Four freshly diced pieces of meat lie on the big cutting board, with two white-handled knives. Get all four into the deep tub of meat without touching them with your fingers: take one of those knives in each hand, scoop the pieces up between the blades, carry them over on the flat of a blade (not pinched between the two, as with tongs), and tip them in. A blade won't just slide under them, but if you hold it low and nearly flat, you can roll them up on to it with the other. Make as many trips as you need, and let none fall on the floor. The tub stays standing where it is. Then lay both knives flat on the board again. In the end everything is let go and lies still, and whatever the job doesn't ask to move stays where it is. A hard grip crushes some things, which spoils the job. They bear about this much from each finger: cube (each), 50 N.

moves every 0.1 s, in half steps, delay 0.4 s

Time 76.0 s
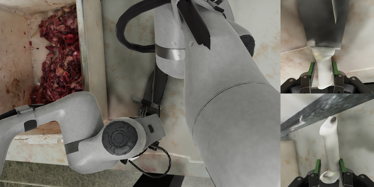C607 R462699294446575537579561492041e525568206 L438709198483596477595509469041e370564179

R493504521501506496490 L504498495
R496490520501506496490 L506498496
R518476510506506496490 L506498496
R537466502510506495490 L505498497
R566462491515506494490
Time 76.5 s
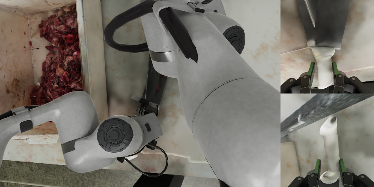C607 R458701295445576535578562489042e525572207 L437708198485596476594507468041e369564178

R588462483517504493490
R596464479515502492490
R585466478515498494490
R570468475513498494490
R553472474512498496490e496440473 L496500499
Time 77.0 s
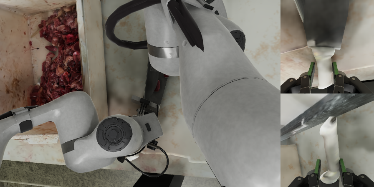C607 R462698296448575541578561489042e526569207 L438708198486596475595506469041e369564178

R541476474510498495490 L496500499
R533478477508498496490 L496500499
R528480480508498496490 L496500499
R526480486507498498490 L496500499
R527482488509498499490 L496498499
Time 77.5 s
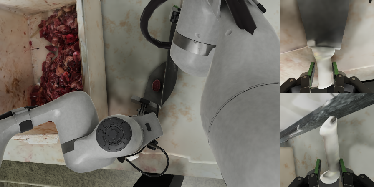C607 R475694294450573547580560493042e528560205 L438708198486596475595505469041e369564178

R527482490509498499490
R527484490508498496490
R520486492508500496490
R511486493505500497490
R506488494
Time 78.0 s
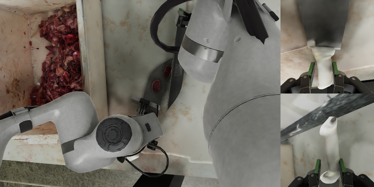C607 R478693292450572548580560494042e528556203 L438708197486596475595505469041e369564178

R506488496
R506490496
R506490496
R505490497
R504492499
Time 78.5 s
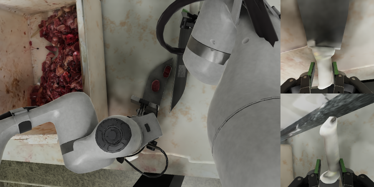C607 R480692291450572548580559495042e528555202 L438708197486596476595506469041e369563177

R503496499
hold
hold
hold
hold
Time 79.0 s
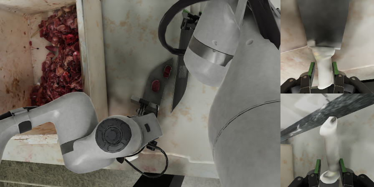C607 R481691291451571550581559496042e528554202 L438708197486596476595506469041e369563177

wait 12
L500498500501500498490
L500496500499500496490
L500492500501498492490
L498486499500498487490
L493470502501496485490
L489456502499494483490
L486434510501490485490
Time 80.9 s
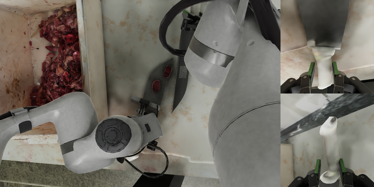C607 R481691290451571550581559496042e528553202 L439708198487596476595505469041e368563176

L484416518504488489490
L481396525504482493490
L477384530505480497490
L474376533504478501490
L471374535503478503490e516420408
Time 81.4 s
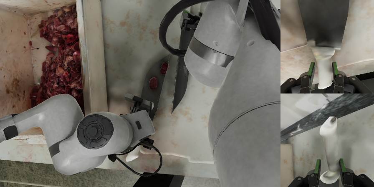C607 R481691290451571549581559496042e528553202 L438701200498597475597495474041e366558169

L468378533503478505490e515432410
L464382532500478506490
L448398529498480506490
L434410528496482505490
L413434526494488504490
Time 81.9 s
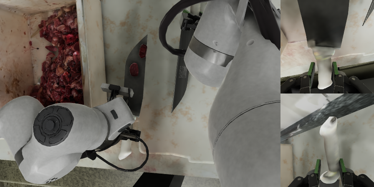C607 R481691291451571550581559496042e528553202 L437679209505597478599493490041e367546155

L401450524493492502490
L403464518493496502490
L402472516493498502490
L402476516493500502490
L398476514491502501490
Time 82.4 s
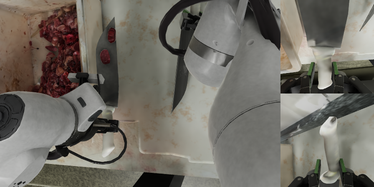C607 R481691291451571550581559496042e528553202 L427664216505598479600495501041e369539143

L396480516487502500490
L392486512485500499490
L404490510484500497490
L404500508477500494490
L406508509471500492490
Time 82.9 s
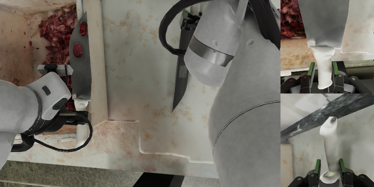C607 R481691291451571550581559496042e528553202 L410660220504597476600496502041e369539138

L430510508473500493490
L442518510471498486490
L453522507468498481490
L461522504470498482490
L468526506473494474490
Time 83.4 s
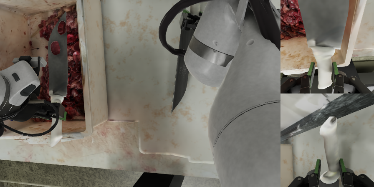C607 R481691291451571550581559496042e528553202 L393661221506594466600495503041e368541141

L475526504474492470490
L478524503479492470490
L482524502480490466490
L487520500483488463490
L490516499485488463490
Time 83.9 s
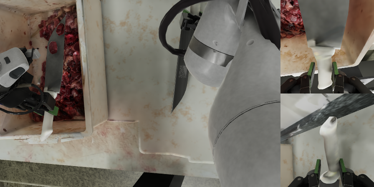C607 R481691291451571550581559496042e528553202 L387664223515587453599486507041e365548150

L492514497489486458490
L493512496491486453490
L496508494494482447490
L496506492496480444490
L497504491498480442490
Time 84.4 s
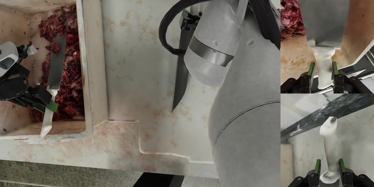C607 R481691291451571550581559496042e528553202 L385668224532580450595471514041e361557153

L498502489501480441490
L499500489500480445490
L501498490500482449490
L501498490499488458490
L499496489499492466490
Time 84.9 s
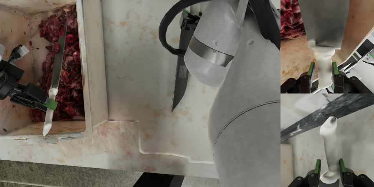C607 R481691291451571550581559496042e528553202 L385670225561565455579444525041e356570151

L499494489499496477490
L498492489497500484490
L496490486498502489490
L495488484497504491490
L493488483497504491490
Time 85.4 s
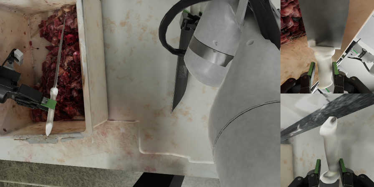C607 R481691291451571550581559496042e528553202 L386671225577552463563429531041e354579148

L496492486496502492490
L498496493497500495490
L501498496
hold
hold
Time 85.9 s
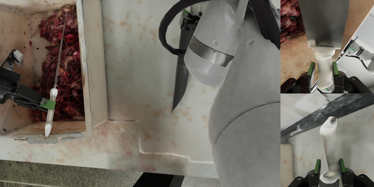C607 R481691291451571550581559496042e528553202 L386670224579549462560426531041e353581148

hold
hold
hold
hold
hold
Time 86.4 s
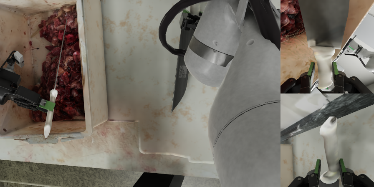C607 R481691291451571550581559496042e528553202 L386670224580547462559425531041e353582147

hold
R506500500499496496490 L501490498502502507490
R515502501499494489490 L501480498504504514490
R530506499496490480490 L501460496508508528490
R540506501495486471490 L496446492511512542490
R546506503494482466490 L493436489516516552490
R546506503495482465490 L492432487518516559490
R547508503496482463490 L505442485517516563490
R548512501496482463490 L520456486517514563490
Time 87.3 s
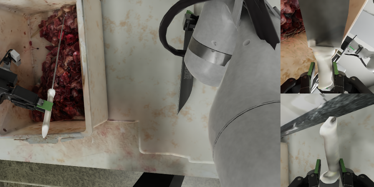C607 R485692290455577546586551499042e529554202 L386664225577552462563427528041e354578145

R542514501494482466490 L549484485514512558490
R538518500495484471490 L572506488513510551490
R535520495494486475490 L584522490510508546490
R534520486494488475490 L589530494511506542490
R532516479492488474490 L590530496512504540490
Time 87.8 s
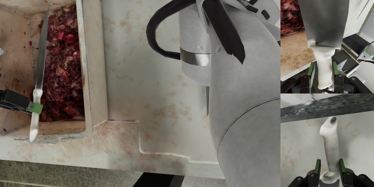C607 R495692291471587540596528509042e530554203 L388650225553577464584448514041e357561138

R527512475492486474490 L589530500514504539490
R519508475492488480490 L565524503511502531490
R525508477492488480490 L564524505511504531490
R530512479490488480490 L567526508513504532490
R540514482489486477490 L578528512514504534490
